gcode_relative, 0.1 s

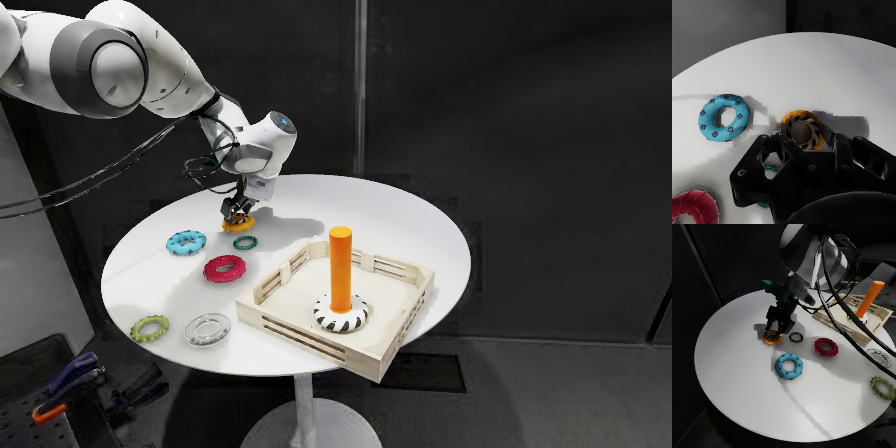R 652 406 37, -13 56 -82, 98 20 -1, 64. Camera 184 -484 528, 61 64 -48, 72 -69 -1

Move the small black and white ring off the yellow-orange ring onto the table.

G91 G1 X-0.4 Y0.2 Z-0.5 A0.0 B0.0 C0.0 S23.1
